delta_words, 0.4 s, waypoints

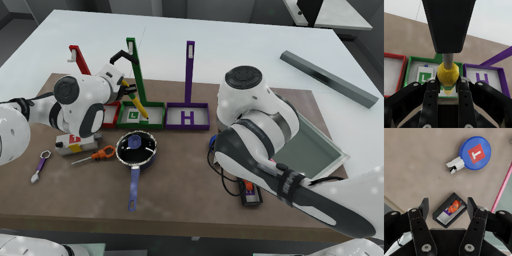R 149 590 336, 10 99 11, 66 -15 74, 60. L -226 607 598, 19 69 70, 96 -29 2, 25. Camera 851, 4 82 57, 100 -5 0

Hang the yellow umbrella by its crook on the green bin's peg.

R right 4 up 2 away 36 tipnear 4 cw 17 tipleft 3 close 1 L right 5 away 25 tipaway 2 close 25
